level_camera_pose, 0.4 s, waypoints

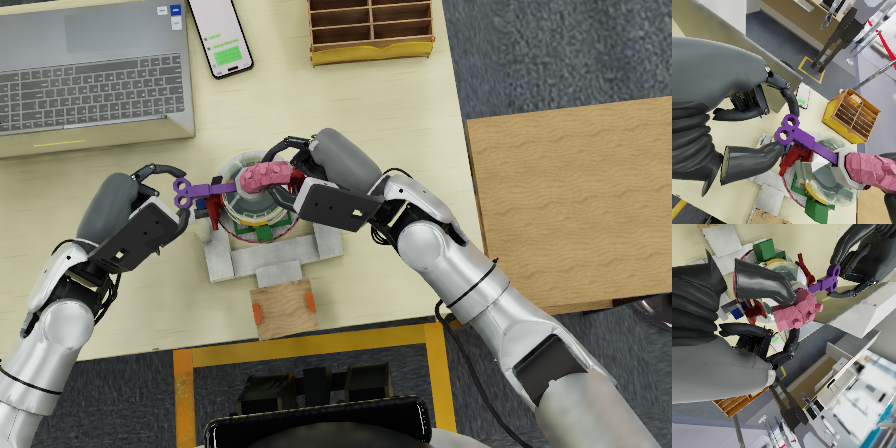R -79 951 256, -96 27 -9, -10 -3 99, 25, tips 66 97 113, 67 125 144, 46 91 76, 21 106 83, 1 113 79. L -198 980 231, 80 56 21, 25 1 -97, 31, tips 58 -112 95, 60 -154 127, 32 -104 59, 13 -114 66, -8 -116 61. Camera 1233, 0 98 20, 100 0 0
R480738314404527491490497599025t500500500i500500500m500500500r500500500l500500500 L450745308580556521525501403031t500500500i500500500m500500500r500500500l500500500

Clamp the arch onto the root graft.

R480738314404527491490497599000i500499500 L451744307577559525530502404000
